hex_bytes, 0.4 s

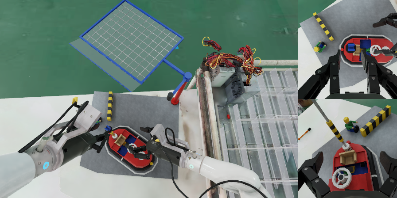R -40 767 113, -80 47 38, 56 35 75, 98. L -137 619 112, 26 88 39, 84 0 -55, 38. Camera 918, 4 94 34, 100 -4 0

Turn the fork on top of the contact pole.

80080080080080080003F80280C9428197F37BDB5E
